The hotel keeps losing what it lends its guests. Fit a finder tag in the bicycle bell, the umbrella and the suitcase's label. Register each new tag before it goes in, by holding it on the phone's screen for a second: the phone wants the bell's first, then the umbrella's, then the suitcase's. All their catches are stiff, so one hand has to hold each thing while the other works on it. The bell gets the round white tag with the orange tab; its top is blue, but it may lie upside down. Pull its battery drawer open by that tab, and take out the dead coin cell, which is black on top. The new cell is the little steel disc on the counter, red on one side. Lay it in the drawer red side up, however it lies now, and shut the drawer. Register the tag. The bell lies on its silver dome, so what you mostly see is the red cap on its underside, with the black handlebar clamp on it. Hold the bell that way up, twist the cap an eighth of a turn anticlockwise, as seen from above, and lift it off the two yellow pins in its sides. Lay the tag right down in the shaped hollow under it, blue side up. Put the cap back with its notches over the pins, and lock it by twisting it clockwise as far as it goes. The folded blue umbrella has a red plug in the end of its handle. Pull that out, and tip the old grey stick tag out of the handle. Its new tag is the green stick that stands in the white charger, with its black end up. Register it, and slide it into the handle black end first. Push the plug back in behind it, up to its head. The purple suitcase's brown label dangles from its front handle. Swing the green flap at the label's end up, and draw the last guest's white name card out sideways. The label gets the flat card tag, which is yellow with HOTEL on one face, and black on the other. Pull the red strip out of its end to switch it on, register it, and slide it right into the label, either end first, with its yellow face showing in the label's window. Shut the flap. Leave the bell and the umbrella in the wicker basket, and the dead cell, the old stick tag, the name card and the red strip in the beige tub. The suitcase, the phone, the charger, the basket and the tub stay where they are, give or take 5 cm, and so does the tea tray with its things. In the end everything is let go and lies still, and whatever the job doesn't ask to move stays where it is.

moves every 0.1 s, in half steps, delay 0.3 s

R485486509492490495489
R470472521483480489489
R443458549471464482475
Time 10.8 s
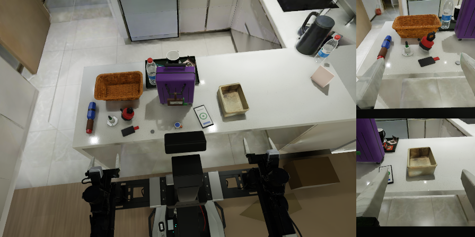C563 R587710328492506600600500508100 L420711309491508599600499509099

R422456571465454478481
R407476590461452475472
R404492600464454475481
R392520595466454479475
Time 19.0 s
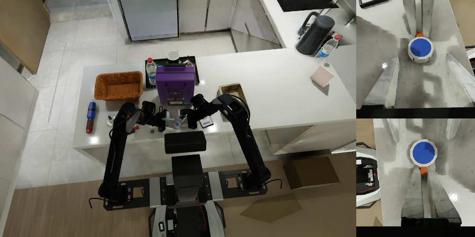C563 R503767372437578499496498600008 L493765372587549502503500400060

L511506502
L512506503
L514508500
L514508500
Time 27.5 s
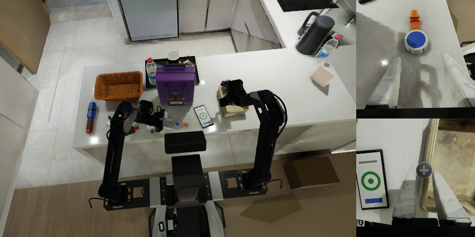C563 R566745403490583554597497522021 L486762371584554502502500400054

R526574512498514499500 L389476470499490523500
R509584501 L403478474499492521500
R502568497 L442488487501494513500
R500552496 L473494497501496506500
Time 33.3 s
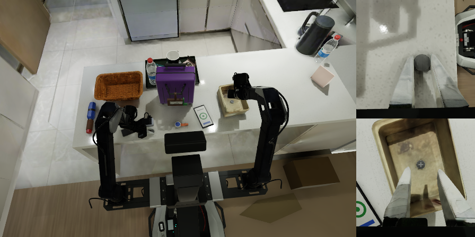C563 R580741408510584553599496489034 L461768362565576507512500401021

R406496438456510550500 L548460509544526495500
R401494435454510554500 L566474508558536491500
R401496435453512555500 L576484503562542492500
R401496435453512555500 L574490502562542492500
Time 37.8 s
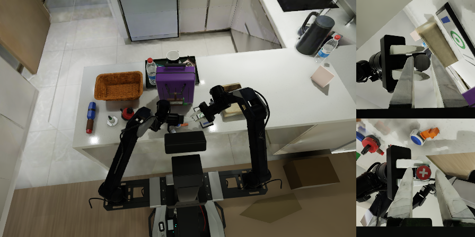C563 R519747372425564488556554438028 L520748372597523504479582553021

R500500500500500500494
R500500500500500500494
R500500500500500500495
R500500500500500500507
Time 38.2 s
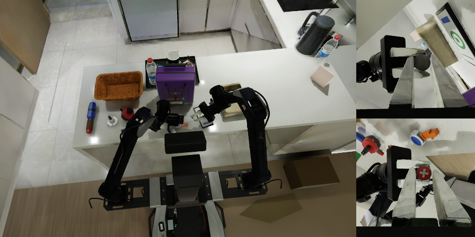C563 R519747372425565488557554438022 L520748372597523504479582553021

hold
hold
hold
hold
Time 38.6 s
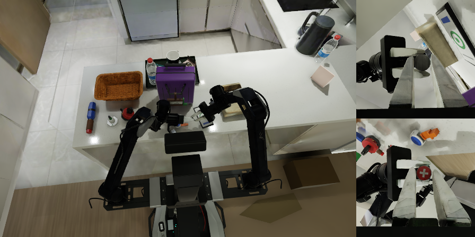C563 R519747372425565488557554438021 L520748372597523504479582553021

L500500500500500500517
L500500500500500500517
L500500500500500500511
hold
hold
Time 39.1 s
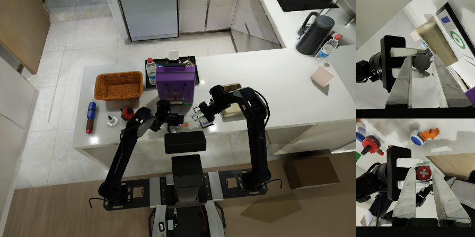C563 R519747372425565488557554438021 L520748372597523504479582553031

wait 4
L474494500
L448488500
L431492504480488502500
L427500506459480505500
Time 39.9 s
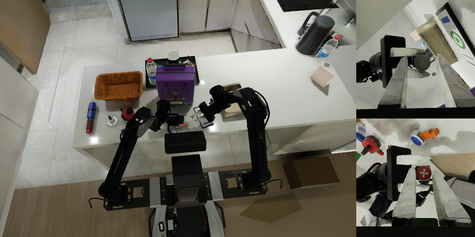C563 R519747372425565488557554438022 L520747371597523503479582553037

R499502502510490499500 L443512500442476506508
R496502502521480501500 L455516500433472505508
R492504502534468503500 L462520500430472505509
R490508501542458501500 L462522500429472504506
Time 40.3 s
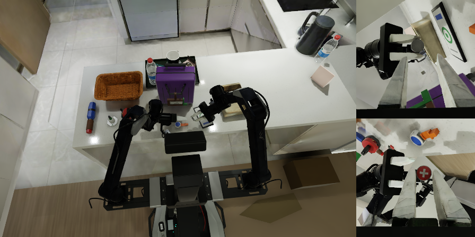C563 R519747372425565488557555439022 L509746372597525506475590535039

R490510501548452502500 L462520504429472504508
R490512501551448502500 L464518505431472504505
R490512501552448500500 L464516505431472504507
R488512500551448502500 L465516504432472507505
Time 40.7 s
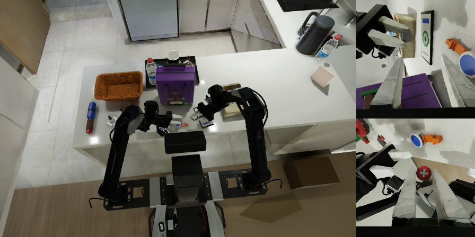C563 R518748372427567486568567472022 L502750372594531510471594481050

R489512498553448503500 L463518503430472505500
R492514497551448502500 L464516505430472505500
R489510498553448503500 L464518505430472505500
R488508500554448501500 L464520505429472504500
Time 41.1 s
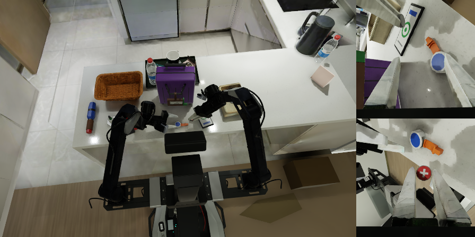C563 R516751372432572486568569526022 L495754372591540510477570433057

R487510501556448502500 L466518505436474504500
R487512499553448503500 L468516506441476503500
R481524497551448502500 L480516502456482503500
R476534497552448500500 L491514504472488503500
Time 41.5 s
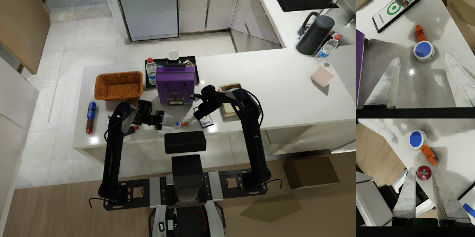C563 R514753373436576490548550572022 L489757372588547506491528404057

R473538495545454500500 L507512500487496501500
R474538493538460500500 L515512498
R481528497525474502500 L514512497
R488518497514484500500 L507506497
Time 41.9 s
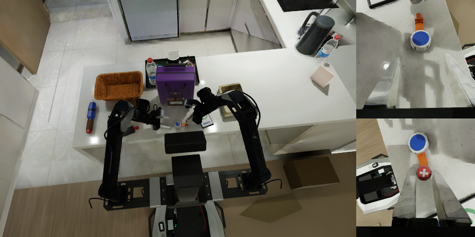C563 R511757373438578496515517597022 L486760373587549502502501400057

R495508497507492500500 L501504498
hold
hold
hold
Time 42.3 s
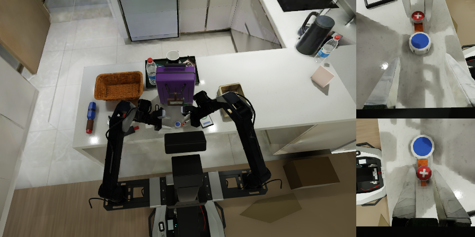C563 R507762373438579498498501600022 L488761372587549501502500400057

hold
R496504502
R491508504
R491508504
R491510504
R491510504
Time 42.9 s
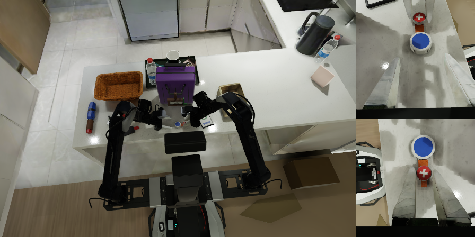C563 R507763372438579498497500600022 L488761373587549502502500400057

R491508504
R494504501
R498500503
R500498504
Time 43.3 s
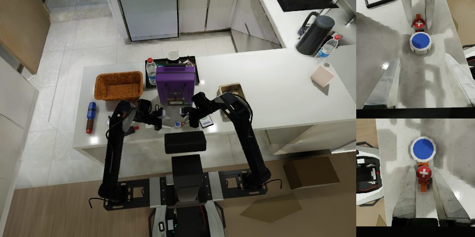C563 R505765372438579498497500600022 L488761373587549502502500400057

R500498504
hold
hold
hold
hold
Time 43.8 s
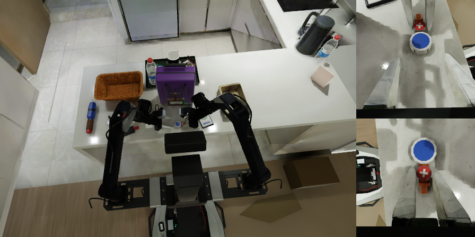C563 R505765372438579498497500600022 L488761373587549502502500400057

R501506503
R504510505
R504512505
R503508502
R502504501
